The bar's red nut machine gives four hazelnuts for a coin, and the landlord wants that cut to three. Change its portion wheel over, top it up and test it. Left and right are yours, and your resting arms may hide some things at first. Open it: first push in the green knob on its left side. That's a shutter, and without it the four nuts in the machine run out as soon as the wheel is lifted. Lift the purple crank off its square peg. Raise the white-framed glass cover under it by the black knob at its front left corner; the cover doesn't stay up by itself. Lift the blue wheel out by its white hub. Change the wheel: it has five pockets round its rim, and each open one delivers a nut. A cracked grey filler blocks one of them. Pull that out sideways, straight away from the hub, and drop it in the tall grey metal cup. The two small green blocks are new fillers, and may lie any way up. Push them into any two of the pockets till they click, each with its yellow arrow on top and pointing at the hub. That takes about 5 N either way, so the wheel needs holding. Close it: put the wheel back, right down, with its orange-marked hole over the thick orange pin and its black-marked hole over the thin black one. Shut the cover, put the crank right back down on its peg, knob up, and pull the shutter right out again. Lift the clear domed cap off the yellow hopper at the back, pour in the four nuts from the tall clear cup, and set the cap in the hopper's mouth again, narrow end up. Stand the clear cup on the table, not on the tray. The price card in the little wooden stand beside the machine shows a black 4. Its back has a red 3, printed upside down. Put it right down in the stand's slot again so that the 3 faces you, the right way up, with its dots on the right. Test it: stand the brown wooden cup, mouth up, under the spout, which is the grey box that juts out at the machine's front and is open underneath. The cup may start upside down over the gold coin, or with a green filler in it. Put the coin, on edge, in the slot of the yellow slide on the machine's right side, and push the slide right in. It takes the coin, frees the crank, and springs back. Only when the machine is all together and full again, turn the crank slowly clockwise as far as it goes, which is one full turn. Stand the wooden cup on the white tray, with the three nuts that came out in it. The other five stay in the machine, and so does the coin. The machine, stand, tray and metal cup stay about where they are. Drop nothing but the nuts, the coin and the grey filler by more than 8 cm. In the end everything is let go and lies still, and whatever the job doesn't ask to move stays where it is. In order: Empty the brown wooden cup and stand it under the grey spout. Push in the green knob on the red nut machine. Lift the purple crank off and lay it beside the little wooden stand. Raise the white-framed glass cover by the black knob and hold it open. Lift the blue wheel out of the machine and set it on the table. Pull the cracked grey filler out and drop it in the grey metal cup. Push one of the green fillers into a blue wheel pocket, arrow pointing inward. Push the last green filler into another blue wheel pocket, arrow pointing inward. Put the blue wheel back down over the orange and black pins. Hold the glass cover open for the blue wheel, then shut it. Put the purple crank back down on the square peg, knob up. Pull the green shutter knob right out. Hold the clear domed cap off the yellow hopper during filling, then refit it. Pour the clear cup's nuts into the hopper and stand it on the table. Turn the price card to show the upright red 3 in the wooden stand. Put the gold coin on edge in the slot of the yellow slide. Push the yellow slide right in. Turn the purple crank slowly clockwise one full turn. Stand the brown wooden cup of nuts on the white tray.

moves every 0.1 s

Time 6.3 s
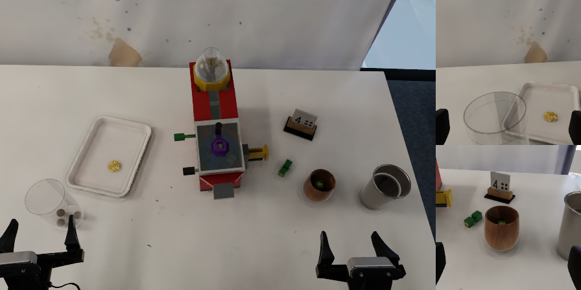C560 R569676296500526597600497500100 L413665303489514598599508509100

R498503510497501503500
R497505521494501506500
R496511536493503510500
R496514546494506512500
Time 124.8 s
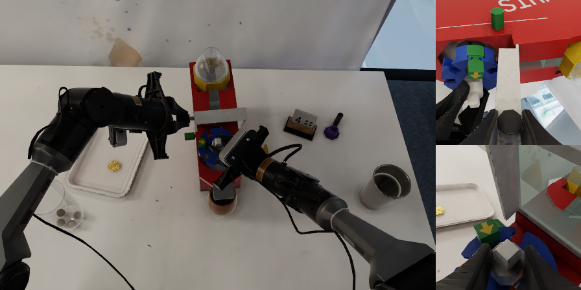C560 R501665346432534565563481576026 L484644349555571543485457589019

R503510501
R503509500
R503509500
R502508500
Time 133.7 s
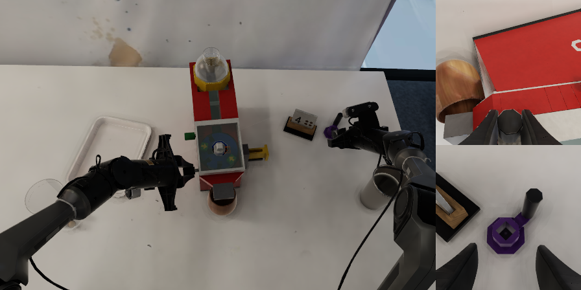C560 R591700376482573566596500527046 L485679336554572543485458590019

L500495499
R498508507501499500500 L500495499501500499527
R495516513 L500495499501500499527
R494523517501498500500 L494485493501501499516
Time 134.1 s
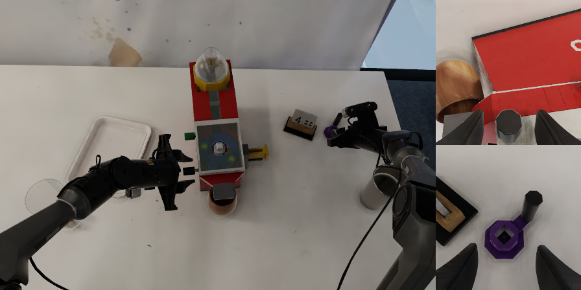C560 R591701378481573566596500527046 L485679336554572543485458590043

R494525518 L487475488
R494521517 L484470490503501499500
R495517515 L482473495504500500500
R498510510 L485481512508500500500
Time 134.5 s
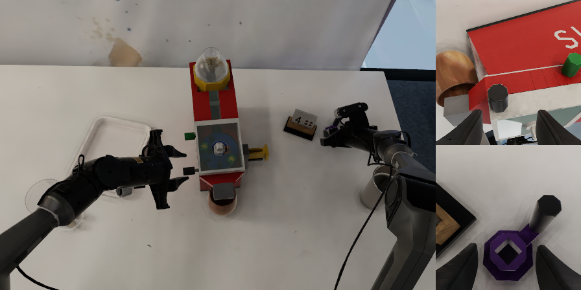C560 R588709383479573565596502529046 L481671335556569546484455588044

R499505506 L489486525511501499500
R501503503 L489495538515501501500
R501502502 L489503547516500502500
R501502502 L489508543514499504500
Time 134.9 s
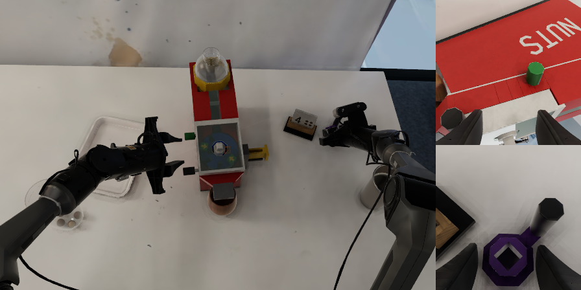C560 R588709383479573565596501529046 L479671347556563554486443581044

R501502502 L490507536512498504500
R500502502 L493502521508498502500
L496497511505499501500
L497495504
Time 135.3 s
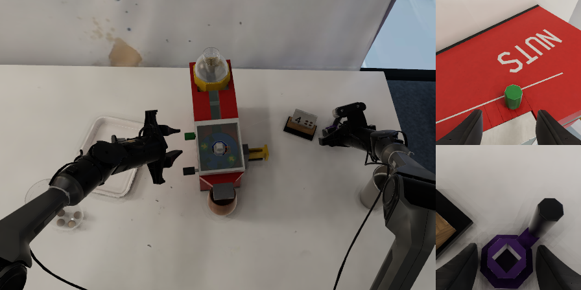C560 R588710384480573566596501529046 L477674353554560560487436576044

L498496502
L498496502
L498496502
L498496501
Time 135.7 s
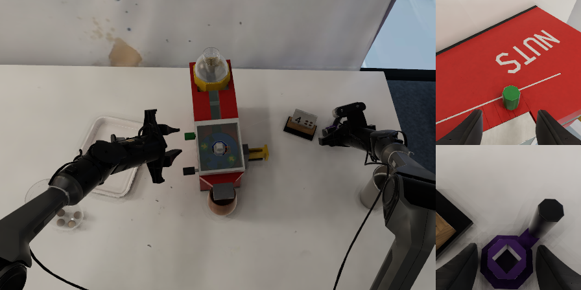C560 R588710384480573566596501529046 L477673354553559560487435575044

L499497500
L500498500
hold
L501498499
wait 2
R500500500500500500471
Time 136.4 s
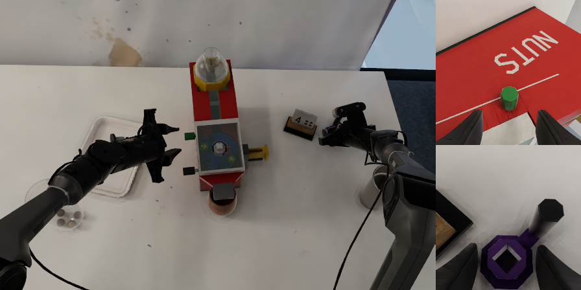C560 R588710384480573566596501529040 L477673354553559561486435575044

R500500500500500500471
R500500500500500500483
R500500500500500500491
R500500500500500500491
R500500500500500500491
R500485500 L508510509
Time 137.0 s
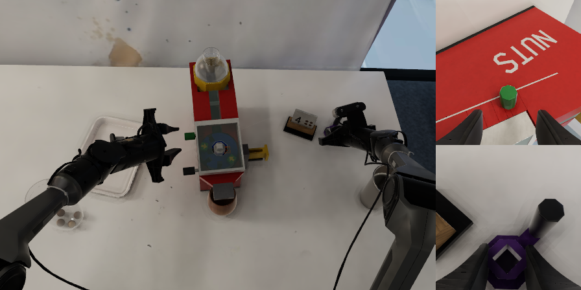C560 R588710384480573566596501528027 L477673354553559561486435575044

R500469500 L516519518
R496452505504500497490 L518524521
R491439510508499495490 L517525519
R475437509510497494490 L510517512
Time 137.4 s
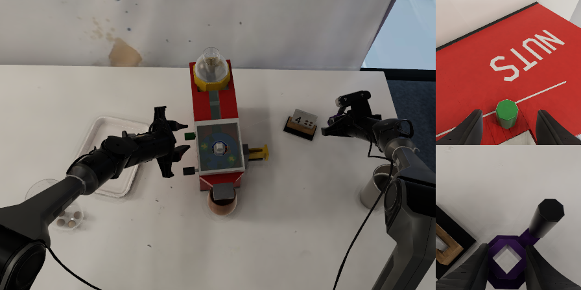C560 R588699386483571568596497527027 L481678359554559560486436575044

R463438506511495494490 L505510507
R449445497509493495490 L501506503
R442451490507491496490 L501505502
R436461481505490497490 L501505501
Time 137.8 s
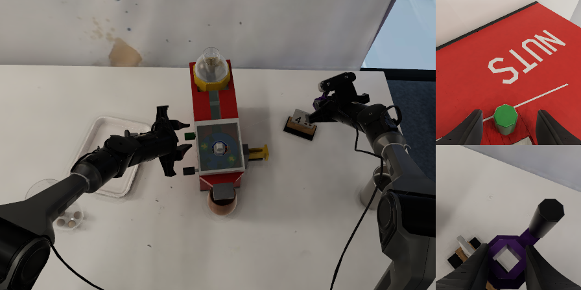C560 R572680387480564574593489535027 L483679361554558561486435575044

R434468475503489497490 L500505501
R435472469503488498490 L500505501
R435474466502488498490 L500503501
R437476462502487498490
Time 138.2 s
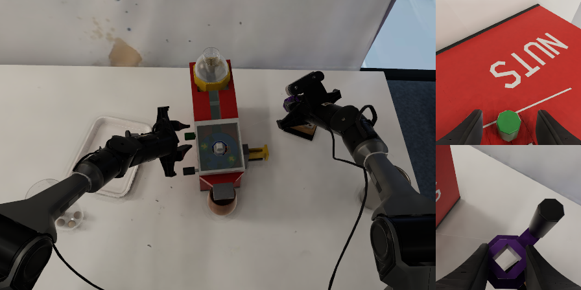C560 R549670379470562573587486548027 L483680361553559561486435575044

R438477459502487499490
R440479455502487499490
R441480453502486499490
R443482451502486499490
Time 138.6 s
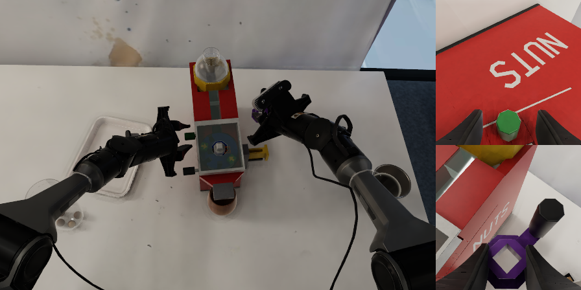C560 R525661364458560568576483562027 L483680361553559561486435575044

R444484449503486499490
R450488451502487500490
R456490455502488500490
R469495466502491500490
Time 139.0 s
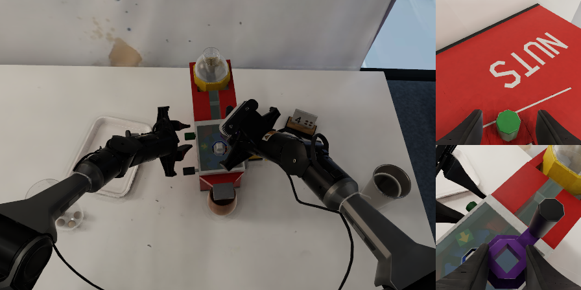C560 R507657349447559561565483574027 L483680361553559561486435575044

R478499475502494500490
R490508489501497500490
R497513498
R501510501
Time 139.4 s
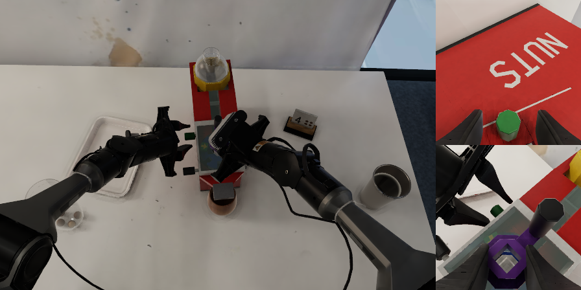C560 R502659345444558559562482577027 L483680361553559561486435575044

R501507502
R502505501
R502504501
R503504501
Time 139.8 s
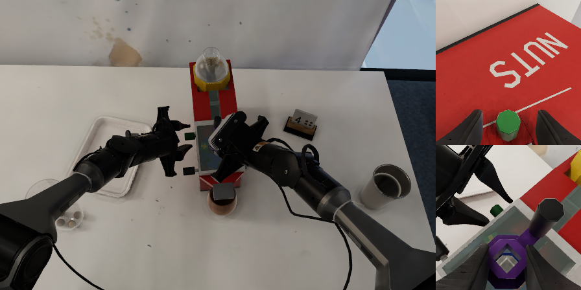C560 R502660345444558559562482577027 L483680361553559561486435575044

R503504501
R502503500
R501502500
hold
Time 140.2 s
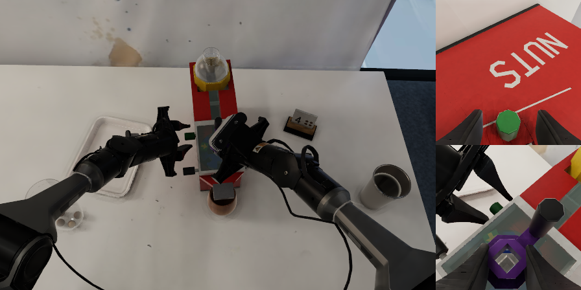C560 R503660345444558559562482576027 L483680361553559561486435575044

hold
hold
R501505501 L500500499500500500470
R501511502500499500490 L500500499500500500470
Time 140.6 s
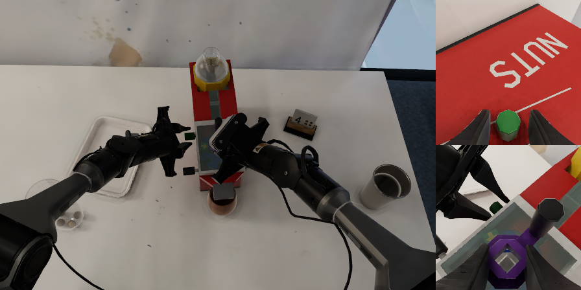C560 R503661345444558559562482577027 L483680361553559561486435575026

R501510502 L500500500500500500483
R501505501
R502500501
R502499501
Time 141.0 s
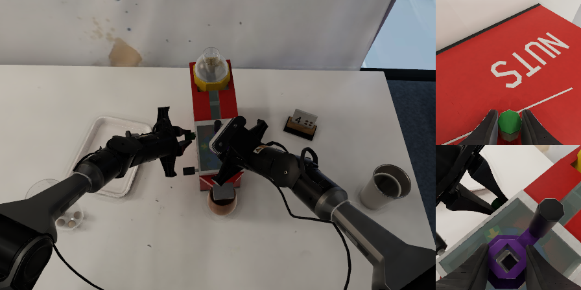C560 R502663345443558558561482577027 L483680361553559561486435575019

R502499501 L500500500500500500506
R502499501
hold
hold
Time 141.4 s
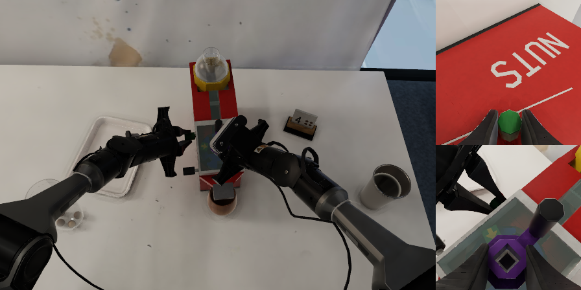C560 R503663345444558559561482577027 L483680361553559561486435575019

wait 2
R499499500
R498501501
R499502502
R500503503
R501505502
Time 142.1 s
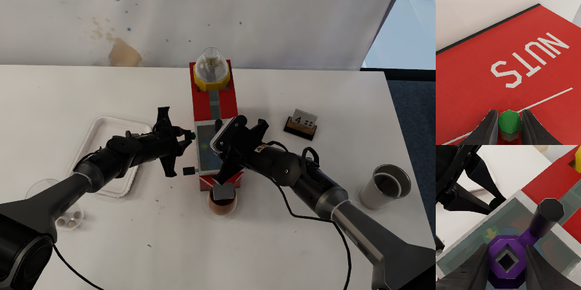C560 R503663345443558559561482577027 L483680361553559561486435575019

R502507501
R500508500
R499508499
R497507500
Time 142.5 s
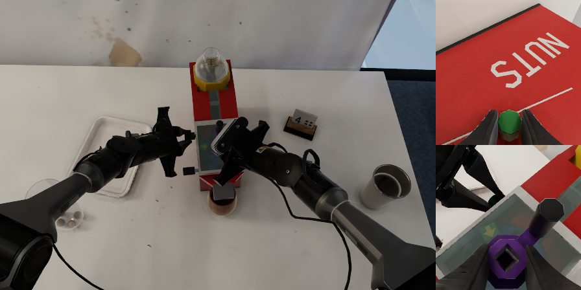C560 R503665346443557559562482577027 L483680361553559561486435575019

R496507501
R496508503
R497508504
R499507504
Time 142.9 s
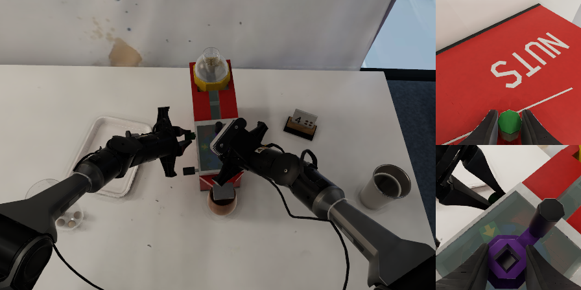C560 R503667346443558559561482577027 L483680361553559561486435575019

R500505503
R501505502
R502507501
R501507501
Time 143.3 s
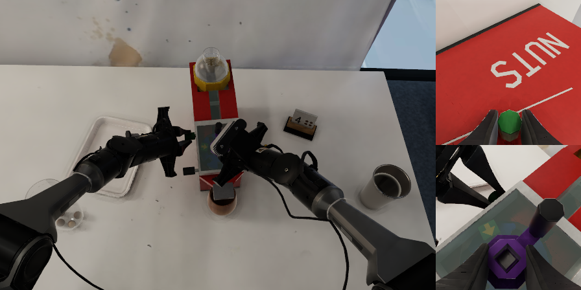C560 R503668346443558559561482577027 L483680361553559561486435575019

R499508501
R499508502
R499508502
R499508502
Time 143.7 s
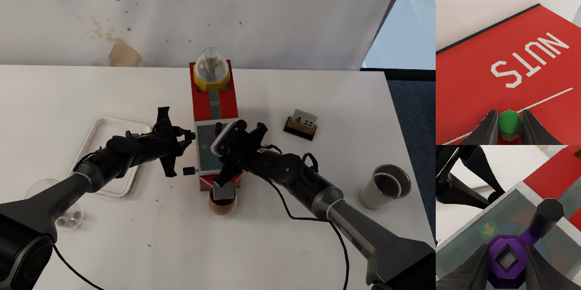C560 R503668347443557559561482577027 L483680361553559561486435575019

R499508502
R499508502
R499509502
R500500500500500500490
hold
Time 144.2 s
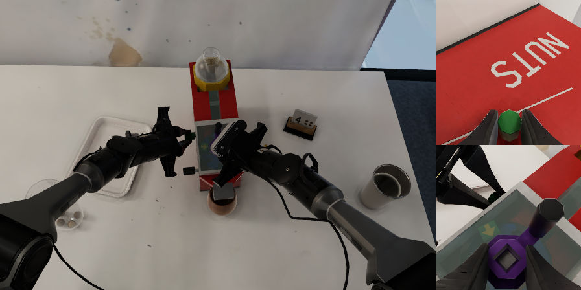C560 R503668347442556559561482577027 L483680361553559561486435575019

hold
hold
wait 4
R500501500500500500521 L494500500
R500501500500500500521 L489500499
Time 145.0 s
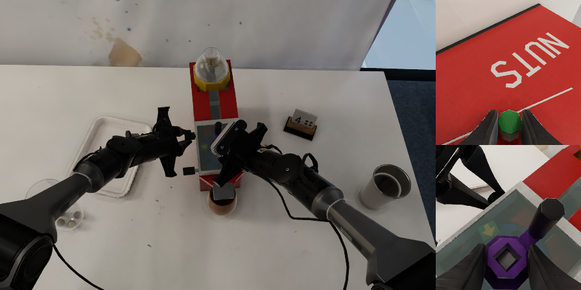C560 R503668347443556559561482577033 L483680361553559561486435575019

R507488493500500500514 L485500497
R513475486 L480500497
R514466489500500502522 L477500497
R511464495500500503522 L477500497
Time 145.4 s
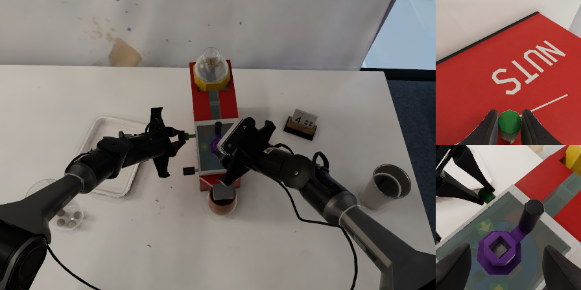C560 R506663345443556560562481576057 L479680361553559561486435575019

R503465513501502506512 L483500498
R497464529502503509500 L489500499
R494463549503505513500 L493500499
R493466562503506516500 L493500499
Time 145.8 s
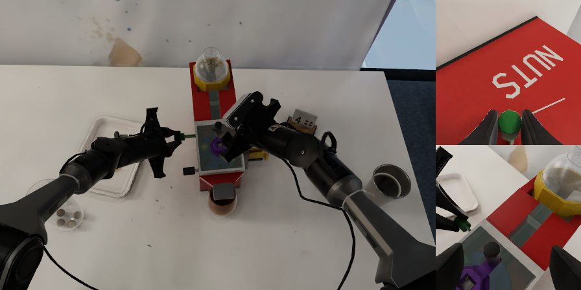C560 R507652353442550564567484573069 L476680360553559560486435575019

R494469566503506517500 L493500499
R496472565503505517500 L494500500
R497476555503503515500 L493500500
R498479546503502514500 L494500499
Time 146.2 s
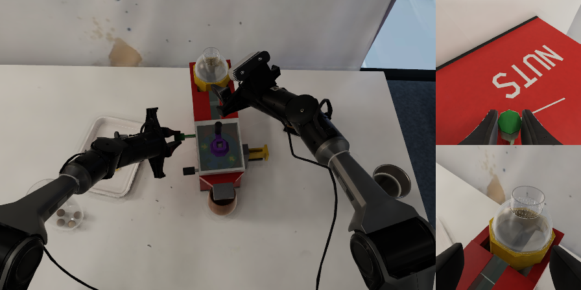C560 R507645376440537571575494566069 L476680360554559560486435575019

R498483532503501510500 L494500499
R498486522503500508500 L494500499
R497489510502499505500 L494500499
R496491503501498503500 L494500499
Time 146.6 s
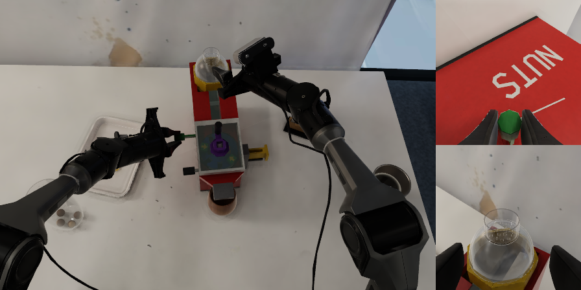C560 R507642386440530574577499564069 L476680360554559560486435575019

R496492499501498502500 L493500499
R496493498 L494500499
R497494497 L494500499
R497494497 L494500499
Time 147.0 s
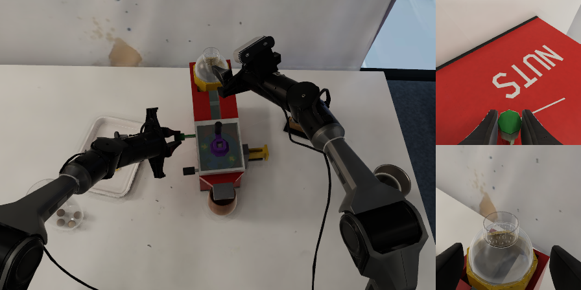C560 R507641386439529574577499564069 L476680360554559560486435575019

R497495498 L494500499
R498496498 L494500499
R499497499 L493500499
R500498500 L494500499
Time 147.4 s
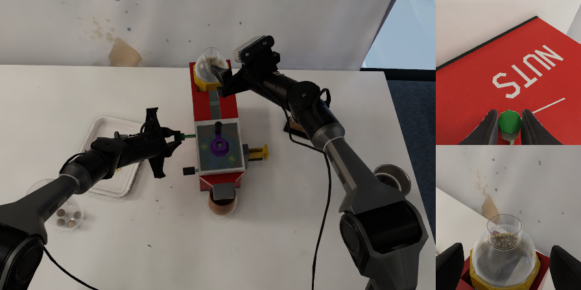C560 R507641386438528573576500564069 L476680360554559560486435575019

L494500499
L494500499
L494500499
L494500499
L494500499500499501523
L494500499500500501523
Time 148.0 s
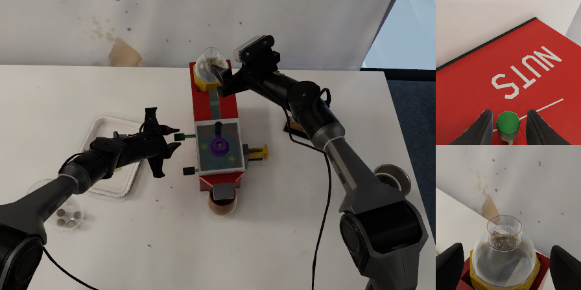C560 R507641386438528573576500564069 L476680360553559561486435575028

L495500499500500500514
L499501498
L502502498
L503501498
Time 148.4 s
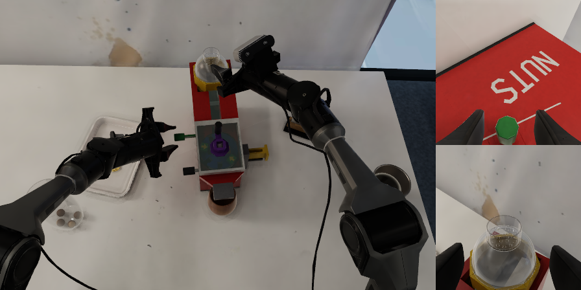C560 R507640386438528574576500564069 L474680361552559561487435574042

L503500499
L497491490
L491482482500501500500
L483481481505500506540
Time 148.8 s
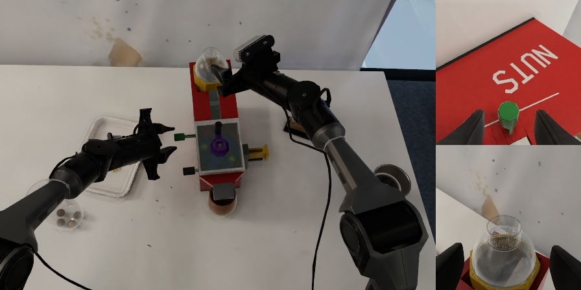C560 R507640386438528574576500564069 L473677357554558561487434574049

L478486484510499513540
L469492486517499523540
L462493488522498530524
L458490485524499536511
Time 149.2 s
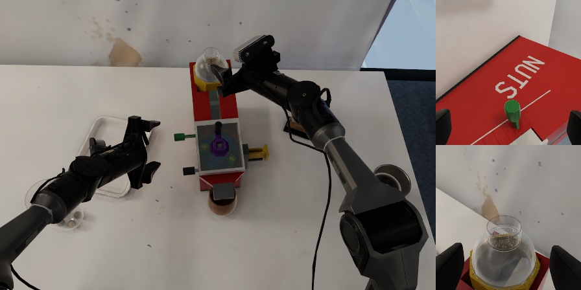C560 R507640386438528574576500564069 L463673351541557571503421562098

L456487482525499539500
L454483479523499541500
L452481477521499543500
L449481474518497544500
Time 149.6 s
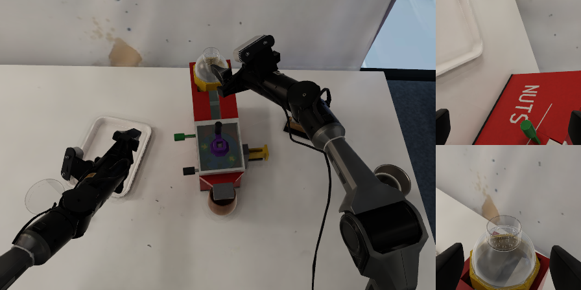C560 R507640386438528574576500564069 L449669344518549585539417540099

L447482470516495543500
L444485467513495544500
L442487464510494545500
L441494461505493545500
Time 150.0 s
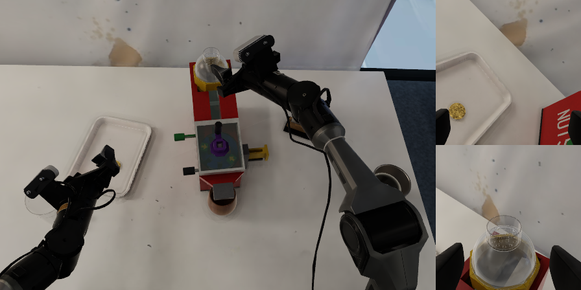C560 R507640386438528574576500564069 L431664333494538592574439530099

L440499459502491545500
L444505461499491540500
L450509464496492535500
L461509472496494527500
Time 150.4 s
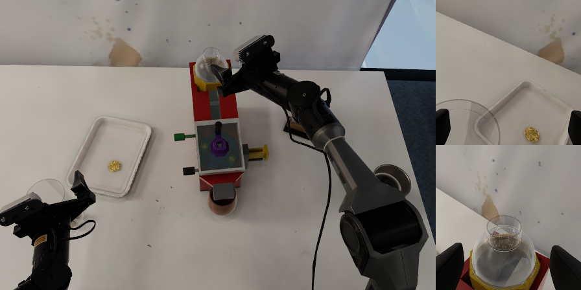C560 R507640386438528574576500564069 L413666320473532591590475536099

L470508478495495522500
L479505485497496515500
L484504489498497512500
L490501494499497507500
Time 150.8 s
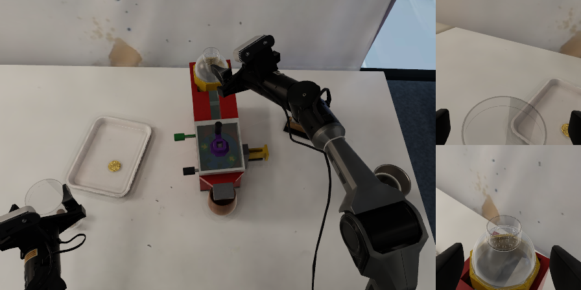C560 R507640386438528574576500564069 L406668315465530589592491539099

L494499497500498504500
L497497499
L497497499
L497497500
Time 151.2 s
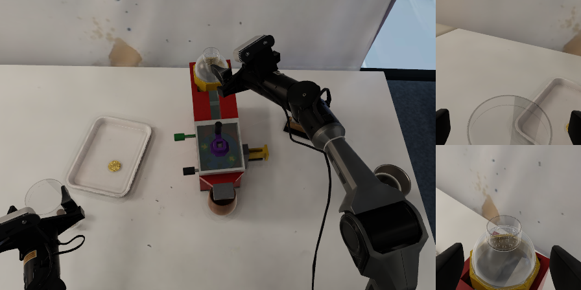C560 R507640386438528574576500564069 L406669315465530589592492539099

L498497500
L498498500
L499498500
hold
